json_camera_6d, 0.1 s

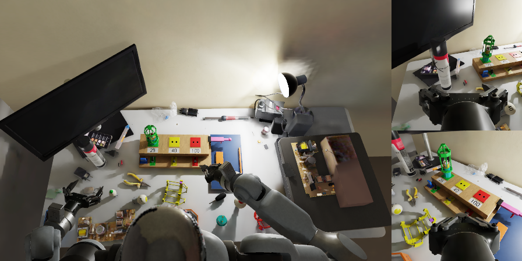R 20 154 1236, -54 -16 83, 73 -59 35, 0. L -413 206 1130, 17 -48 86, 97 23 -6, 102. Camera 1305, 2 -44 -90
{"right": {"position": [0.020, 0.154, 1.236], "rotation": [-0.430, -0.791, -0.435, 0.726, -0.589, 0.355], "gripper": 0.000}, "left": {"position": [-0.413, 0.206, 1.130], "rotation": [0.170, -0.849, -0.501, 0.971, 0.232, -0.063], "gripper": 0.102}}

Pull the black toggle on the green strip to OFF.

{"right": {"position": [0.002, 0.149, 1.244], "rotation": [-0.460, -0.775, -0.434, 0.696, -0.618, 0.366], "gripper": 0.000}, "left": {"position": [-0.413, 0.206, 1.130], "rotation": [0.170, -0.849, -0.501, 0.971, 0.232, -0.063], "gripper": 0.102}}
